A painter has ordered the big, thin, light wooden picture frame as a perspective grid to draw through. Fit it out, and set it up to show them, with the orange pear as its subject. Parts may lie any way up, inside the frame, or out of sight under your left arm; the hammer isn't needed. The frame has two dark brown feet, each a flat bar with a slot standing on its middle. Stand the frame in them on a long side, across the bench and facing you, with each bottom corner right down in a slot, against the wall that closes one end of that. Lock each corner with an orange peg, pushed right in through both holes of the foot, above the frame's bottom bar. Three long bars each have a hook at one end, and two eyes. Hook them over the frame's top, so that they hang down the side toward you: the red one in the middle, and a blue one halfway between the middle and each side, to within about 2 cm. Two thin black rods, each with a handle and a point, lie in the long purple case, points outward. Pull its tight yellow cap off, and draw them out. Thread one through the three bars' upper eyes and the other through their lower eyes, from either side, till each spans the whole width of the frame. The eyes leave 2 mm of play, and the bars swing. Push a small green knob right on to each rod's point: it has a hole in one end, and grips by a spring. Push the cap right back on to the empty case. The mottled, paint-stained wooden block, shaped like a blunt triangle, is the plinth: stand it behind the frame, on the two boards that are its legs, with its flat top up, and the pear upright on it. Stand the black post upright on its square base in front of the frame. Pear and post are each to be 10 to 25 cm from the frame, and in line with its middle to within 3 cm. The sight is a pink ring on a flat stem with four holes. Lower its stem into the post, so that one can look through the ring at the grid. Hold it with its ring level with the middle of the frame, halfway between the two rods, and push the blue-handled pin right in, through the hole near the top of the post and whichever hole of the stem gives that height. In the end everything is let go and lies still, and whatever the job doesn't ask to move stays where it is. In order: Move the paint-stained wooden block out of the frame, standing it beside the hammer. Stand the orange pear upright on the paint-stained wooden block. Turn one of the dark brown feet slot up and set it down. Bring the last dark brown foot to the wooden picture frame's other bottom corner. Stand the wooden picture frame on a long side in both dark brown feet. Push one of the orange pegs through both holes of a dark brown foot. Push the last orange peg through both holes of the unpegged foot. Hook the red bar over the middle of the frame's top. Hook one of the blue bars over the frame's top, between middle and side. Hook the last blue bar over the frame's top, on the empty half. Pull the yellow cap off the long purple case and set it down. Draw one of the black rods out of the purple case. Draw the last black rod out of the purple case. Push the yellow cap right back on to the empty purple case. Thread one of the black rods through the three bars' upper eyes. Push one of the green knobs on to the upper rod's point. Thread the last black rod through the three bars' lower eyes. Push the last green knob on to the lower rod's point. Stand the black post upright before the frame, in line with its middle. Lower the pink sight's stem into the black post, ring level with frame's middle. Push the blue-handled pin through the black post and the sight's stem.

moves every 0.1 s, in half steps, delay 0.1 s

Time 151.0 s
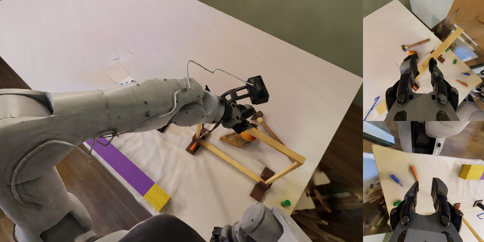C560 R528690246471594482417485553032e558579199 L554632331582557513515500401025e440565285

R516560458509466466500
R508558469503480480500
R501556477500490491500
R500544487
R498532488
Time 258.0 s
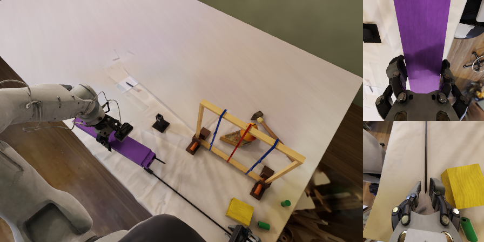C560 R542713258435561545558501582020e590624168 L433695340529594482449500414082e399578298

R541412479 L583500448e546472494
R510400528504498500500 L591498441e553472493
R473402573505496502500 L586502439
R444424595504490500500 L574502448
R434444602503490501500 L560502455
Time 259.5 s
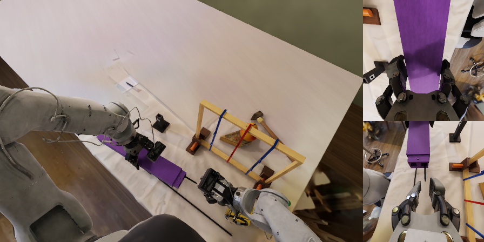C560 R515687296429557541551501586020e583613204 L463694321529594482448499414082e414571296

hold
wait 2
R491508505
R481516510
R472522512
R472524515
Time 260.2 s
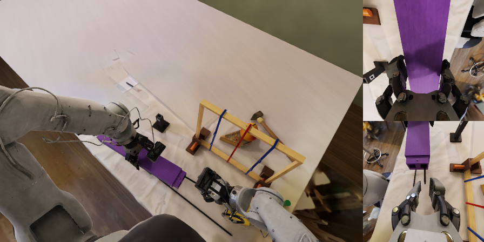C560 R512690298429557542551501586020e582614207 L463694321529594482448499415082e414571296

R473520514
R477516512
R484512508
R488510506
R493504504
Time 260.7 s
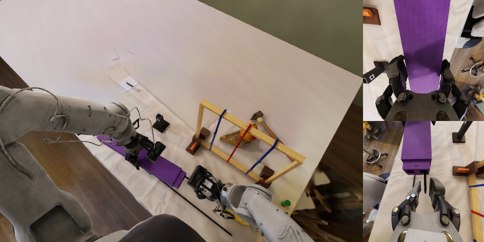C560 R508693300429557541551501586020e580617212 L463694321529594482448499415082e414571296

hold
hold
hold
R500500500502498499480
R500500500502498499480
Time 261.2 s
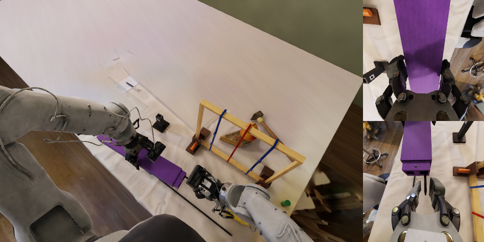C560 R507694301429557541551501586016e580617212 L463694321529594482448499415082e414571296

R500500500500500500489
hold
hold
hold
R522500486 L483500511
R544500472 L467500519
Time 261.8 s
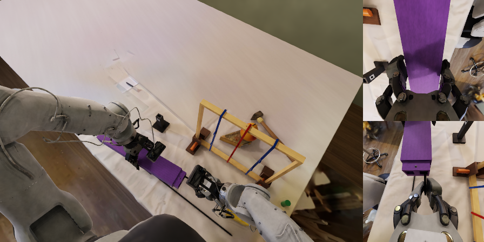C560 R508694300429557541550500586005e581617211 L462694322529594482448500415082e414571296

R569498459 L454502529
R581498453 L450500530
R589498451e532514423 L450500533
R588498452e529520422 L450500533
R586498453 L449500531
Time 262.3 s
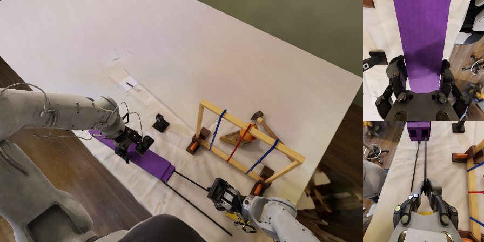C560 R528694288429557541550500587005e587619195 L450694329529594482447500415082e407574297

R585496451 L449500531
R590498453 L448500534
R590496455 L448500534
R589498454 L449500531
R589496454 L450502530
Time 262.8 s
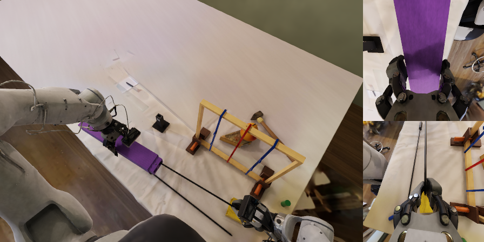C560 R546693276428557540549501587005e590621181 L438695336529594482447500415082e401576297

R581498460 L459502526e505502506
R570496466 L467500519e514498506
R553498472 L478500509
R546498476e490454512 L490502503
R527500486e494470510
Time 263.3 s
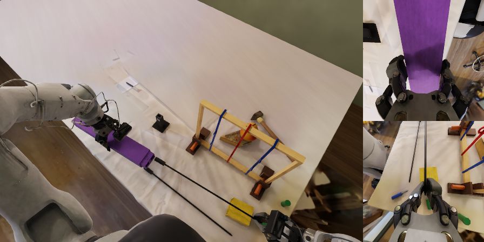C560 R563693267428556541550501587005e589620174 L431695340529594482448500415082e401577299

R513500495
hold
hold
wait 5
R491502509502504499496
R481504519504508498496
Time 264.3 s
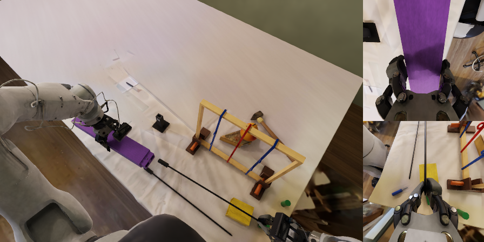C560 R565693267430557543552499585005e589616175 L430695340529594482448499415082e401577299

R460506532504512498496
R450508542505518497496e493472517
R433510549506520495496e493476522
R426514552505520493496
R410520552503510496496
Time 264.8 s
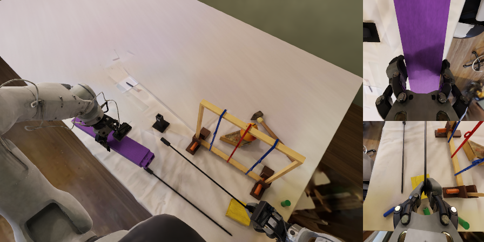C560 R555695278440556557565493575005e587612179 L430695340529594482448499415082e401577299

R400526550
R410530536492488502496
R425530521490480503496e496524565
R447528519492480502496e496528554
R451526514492482502496
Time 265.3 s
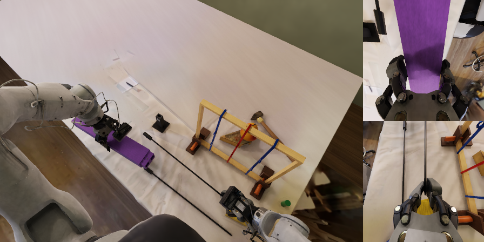C560 R535700288438558552561495579005e586613194 L430695340529594482448499415082e401577299

R459528512494484501496
R464530510496486500496
R476536506498490501496
R481540503500492500496
R489540501
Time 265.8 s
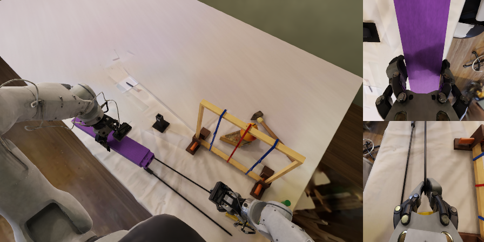C560 R527708291432560543552497586005e584618205 L430695340529594482448499415082e401577299

R493534499
R497524499496500502496e504526503
R498520496493500504496e504524503
R497508499
R497504499
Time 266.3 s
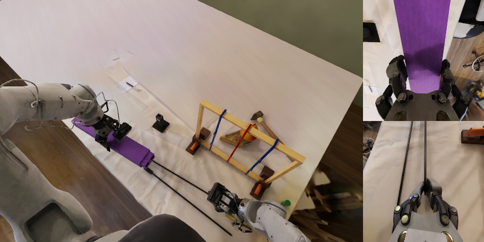C560 R527714291431560540551500586005e584624207 L430695340529594482448499415082e402577299

hold
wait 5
L519500490
L538498478
L568498458
L585498447
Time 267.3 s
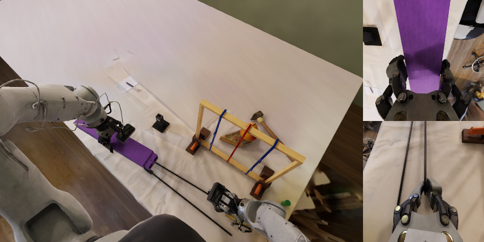C560 R526715291431560540551501586005e584624207 L436695338529594483449500414082e403576298

L593500440
L591500441500502500490
L577500449
L563500456
L546500467
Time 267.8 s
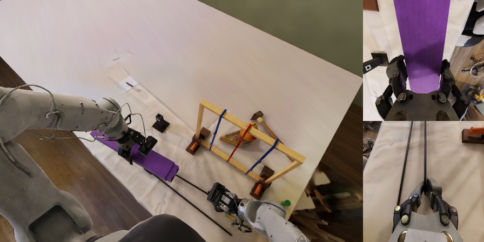C560 R526715291431560540551501586005e584624207 L458694325530594483450500414082e413571296

L535500473
L518500486
L505500493
hold
hold
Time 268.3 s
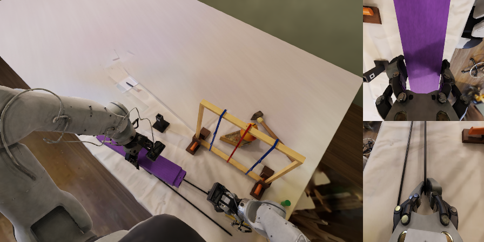C560 R526715291431560540551501586005e584624207 L463694322529594483449500414082e416570296

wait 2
R500500500500500500540
R500500500500500500540
R501500502500500500540
R501500502500500500540
R501500502502500499540
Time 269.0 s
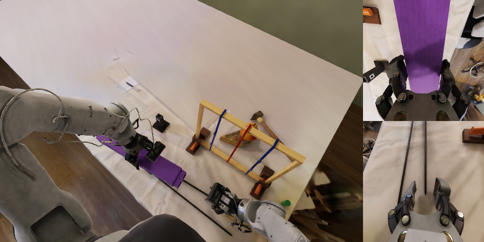C560 R526715291431560540550501586052e584624207 L463694321529594483449500414082e416570295

R503500501502500499540
R500498500501500502531
R500498500501500502517
R503500501500500500506
hold
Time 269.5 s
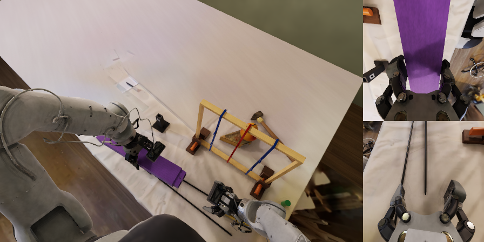C560 R526715291431560540550500586105e584624207 L463694321529594483449500414082e416570295

hold
hold
R509484495
R519470490
R539442480
R552424470
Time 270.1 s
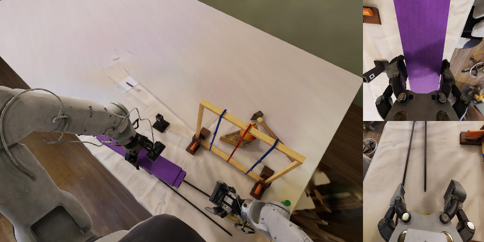C560 R529710289430560539550501587105e585621204 L463694321529594483449500414082e416570295

R582422462495500487500
R603432451490498476500
R614452447485496467500e495452439
R615472449483494464500e493462456
R600496459484494465500
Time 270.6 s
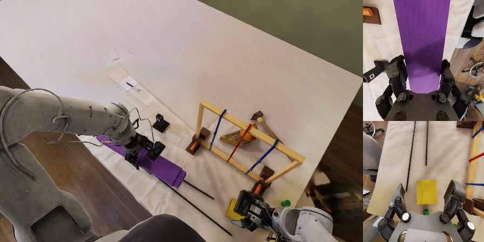C560 R551696276441575530547501588105e585609190 L463694321529594483449500414082e416570295

R589514463485496467500
R543536480490498481500
R506548499496500493500
R488546502
R489532501
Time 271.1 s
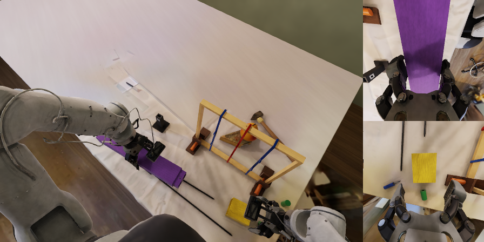C560 R564703271455587522545500589105e584607190 L463694321529594483449500414082e416570295

R495514503
R496506502e496492509
R498500501e495490507
R504500498
hold
